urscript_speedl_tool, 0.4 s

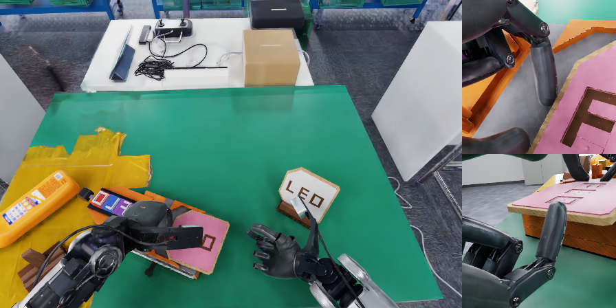R 55 628 230, -91 -28 29, -25 96 12, 30, tips 76 129 62, 55 130 143, 33 95 74, 11 104 76, -11 113 68. L -162 667 240, 15 99 -6, -37 0 -93, 20, tips 45 -128 83, 5 -129 146, -10 -96 73, -31 -98 75, -50 -97 68. Camera 734, 1 81 59, 100 -1 0

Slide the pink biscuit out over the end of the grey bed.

speedl(in_tool([0.000, 0.000, 0.000, 0.00, 0.00, 0.00]), a=5) # right
rq_move(174) # right
set_thumb([0.000, 0.000, 0.000]) # right
set_index([0.000, 0.000, 0.000]) # right
set_middle([0.000, 0.000, 0.000]) # right
set_ring([0.000, 0.000, 0.000]) # right
set_little([0.000, 0.000, 0.000]) # right
speedl(in_tool([-0.002, 0.002, 0.001, 0.00, -0.01, 0.00]), a=5) # left
rq_move(208) # left
set_thumb([0.000, 0.000, 0.000]) # left
set_index([0.000, 0.000, 0.000]) # left
set_middle([0.000, 0.000, 0.000]) # left
set_ring([0.000, 0.000, 0.000]) # left
set_little([0.000, 0.000, 0.000]) # left
